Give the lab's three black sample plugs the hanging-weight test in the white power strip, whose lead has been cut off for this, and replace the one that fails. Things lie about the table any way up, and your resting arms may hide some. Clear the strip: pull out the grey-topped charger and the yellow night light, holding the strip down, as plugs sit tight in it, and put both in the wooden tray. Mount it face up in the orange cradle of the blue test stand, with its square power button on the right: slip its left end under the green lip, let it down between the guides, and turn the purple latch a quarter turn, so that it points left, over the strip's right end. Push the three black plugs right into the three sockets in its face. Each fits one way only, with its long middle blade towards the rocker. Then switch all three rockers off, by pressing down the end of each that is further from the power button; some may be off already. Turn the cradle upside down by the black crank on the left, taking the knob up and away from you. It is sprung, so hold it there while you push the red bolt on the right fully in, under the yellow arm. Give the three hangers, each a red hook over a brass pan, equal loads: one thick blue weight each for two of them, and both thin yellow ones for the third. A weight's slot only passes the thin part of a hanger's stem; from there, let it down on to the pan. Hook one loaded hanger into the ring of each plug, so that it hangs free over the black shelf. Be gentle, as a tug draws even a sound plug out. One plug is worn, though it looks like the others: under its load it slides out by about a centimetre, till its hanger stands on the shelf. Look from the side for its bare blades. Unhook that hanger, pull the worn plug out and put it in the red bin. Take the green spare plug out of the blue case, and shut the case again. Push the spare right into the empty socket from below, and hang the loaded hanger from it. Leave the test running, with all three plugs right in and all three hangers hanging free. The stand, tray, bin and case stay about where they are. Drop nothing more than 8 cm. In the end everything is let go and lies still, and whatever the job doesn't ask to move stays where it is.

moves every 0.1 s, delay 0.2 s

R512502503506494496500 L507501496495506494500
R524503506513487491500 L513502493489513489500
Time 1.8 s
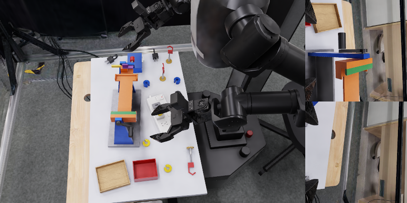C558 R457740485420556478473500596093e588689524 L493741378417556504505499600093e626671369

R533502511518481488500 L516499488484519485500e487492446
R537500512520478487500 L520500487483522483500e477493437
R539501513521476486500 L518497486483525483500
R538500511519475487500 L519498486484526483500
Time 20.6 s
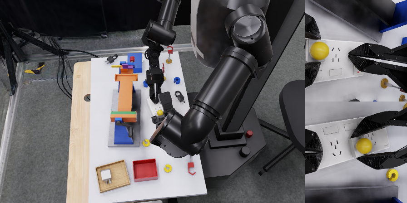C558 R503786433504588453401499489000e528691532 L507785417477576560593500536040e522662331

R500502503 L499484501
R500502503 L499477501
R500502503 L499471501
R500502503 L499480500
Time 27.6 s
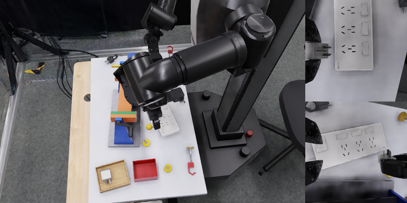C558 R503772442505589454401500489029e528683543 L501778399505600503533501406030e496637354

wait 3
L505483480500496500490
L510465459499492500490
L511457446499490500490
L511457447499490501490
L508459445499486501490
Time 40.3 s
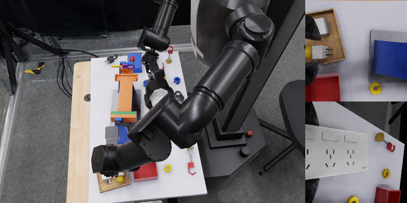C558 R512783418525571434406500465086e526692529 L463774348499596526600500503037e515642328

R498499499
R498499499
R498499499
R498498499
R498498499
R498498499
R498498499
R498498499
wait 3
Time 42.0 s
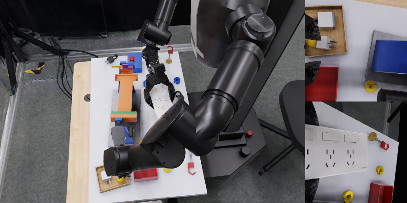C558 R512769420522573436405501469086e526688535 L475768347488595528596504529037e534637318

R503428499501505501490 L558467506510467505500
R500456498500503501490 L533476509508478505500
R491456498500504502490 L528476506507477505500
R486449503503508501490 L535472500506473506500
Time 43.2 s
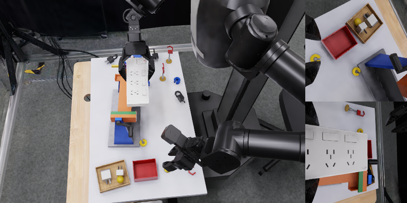C558 R481726419502579439400499496086e511683528 L512748347456587524548500588037e610645325

R485507499
R494502500
hold
hold
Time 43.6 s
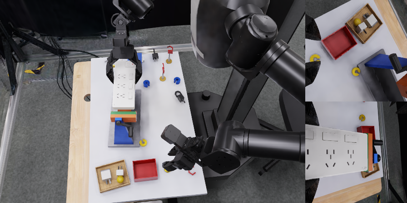C558 R470730418500580441400499500086e508682525 L511748347456587524548500588037e610645325

R500508499
R500515498499500501490
R500520499
R501521501
R500514502
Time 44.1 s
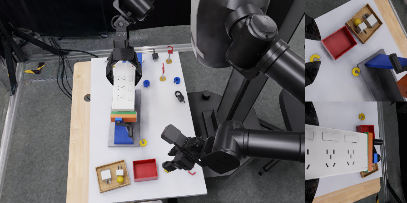C558 R470733417499580439400498499086e509683526 L511748347456587524548500588037e610645325

R500510498498500499490
R499509494497500500490
R500507496
R501504494498500500490
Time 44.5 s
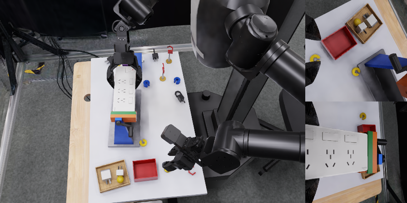C558 R470738417499579438400499499086e511684526 L511748347456587524548500588037e610645325

R500503493497500500490
R500503492
R500503494497501500490
R500504495495501500490
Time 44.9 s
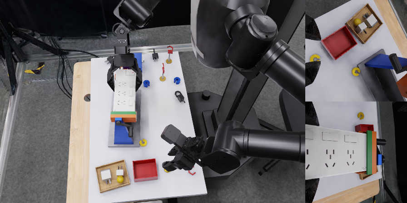C558 R470740415500577436400499499086e512686526 L511748347456587524548500588037e610645325

R500506498495500500490
R499506499495500500490
R500504500497500500490
hold
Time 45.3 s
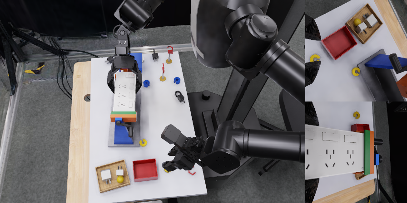C558 R470741413499573431400498499086e515687526 L511748347456587524548500588037e610645325

hold
hold
R500501500500501500514
R500501500500501500507
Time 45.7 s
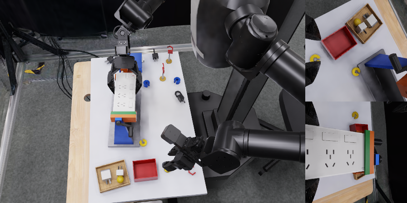C558 R470741413499571430400498499086e516687527 L511748347456587524548500588037e610645325

R500501500500500499506
hold
hold
hold
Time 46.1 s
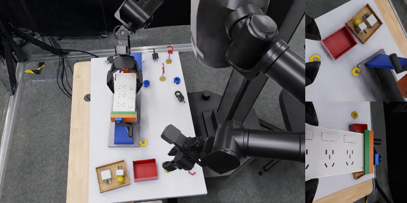C558 R470742413500571430400499500092e516687527 L511748347456587524548500588037e610645325

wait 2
R500488503
R501475506
R497463518501500501491
R496461529501500501491
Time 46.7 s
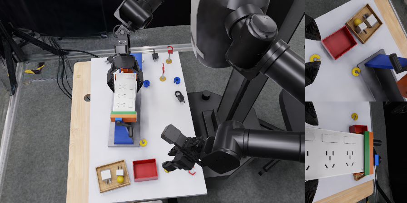C558 R471737414500571430400500499092e516686529 L511748347456587524548500588037e610645325

R493466546503501502474
R493473558504501501478
R494484560504501500467
R496492556504500500477
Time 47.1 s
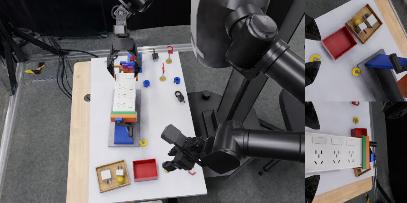C558 R470725427500573432400500499076e515680538 L511748347456587524548500588037e610645325

R501502543504500500475
R501507532503501500485
R504506515501500500491
R502503507
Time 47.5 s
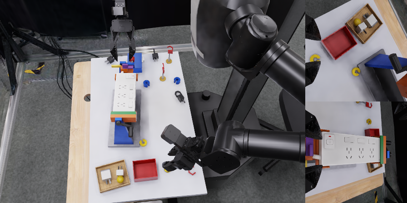C558 R469723447500576436400499500041e521671551 L511748347456587524548500588037e610645325

hold
hold
hold
hold
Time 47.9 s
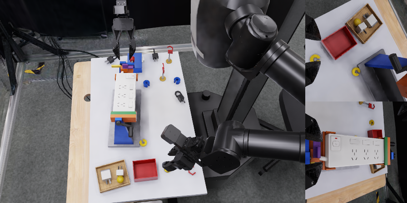C558 R469723449500577436400499499038e523670553 L511748347456587524548500588037e610645325

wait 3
R499507497
R499515495
R502520493
R502520493
R502512495500500499479
R501505498500500499479
